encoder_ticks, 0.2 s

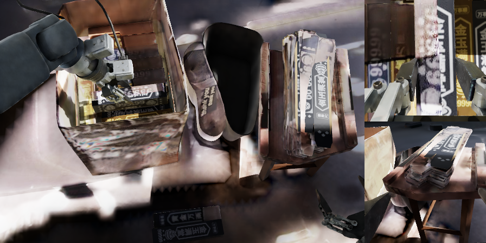R joints -125 72 61 123 31 7 -30, 297 -335 382, 93 24 -26, 25 -97 -2, 101. L joints -25 -56 87 -63 -49 14 52, 583 131 289, 3 -41 -91, -100 -9 1, 41. Camera 99 15 1215, 40 -2 -92, -5 -100 0
629,2872,2747,3444,2402,2131,1711,101,1761,1414,3043,1330,1490,2211,2636,41

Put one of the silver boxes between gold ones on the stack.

629,2872,2747,3444,2402,2131,1711,101,1709,1459,2986,1260,1519,2276,2688,37
